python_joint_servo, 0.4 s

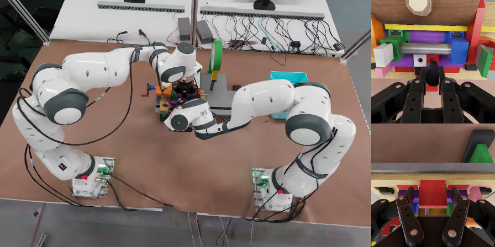R joints 38 22 30 -116 -68 131 -66, 352 27 169, 62 2 -78, -4 100 0, 64. L joints -37 20 -16 -100 7 120 -58, 404 15 226, 1 0 -100, 5 -100 0, 18. Camera -163 -22 1113, 41 2 -91, 7 -100 1
right.servo_j([0.669, 0.389, 0.532, -2.020, -1.193, 2.283, -1.154])
right.gripper.move(0.064)
left.servo_j([-0.645, 0.357, -0.279, -1.743, 0.121, 2.089, -1.018])
left.gripper.move(0.018)

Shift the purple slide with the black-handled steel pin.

left.servo_j([-0.643, 0.358, -0.279, -1.757, 0.120, 2.105, -1.018])
left.gripper.move(0.000)
